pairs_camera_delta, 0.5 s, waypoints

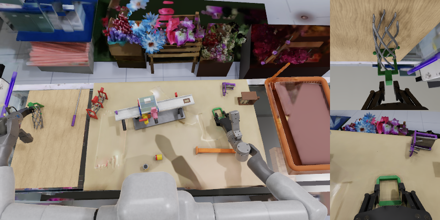R 297 22 1181, -22 -67 71, 97 -23 8, 36. L -687 -7 1110, -18 -30 94, -97 24 -11, 18. Camera 1125, -1 -40 -92

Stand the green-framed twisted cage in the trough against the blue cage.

R: position x=+0 y=+0 z=+0 grip=+1 | L: position x=-6 y=-9 z=+26 rotation rx=-0.4 ry=+0.1 rz=-0.1 grip=+23
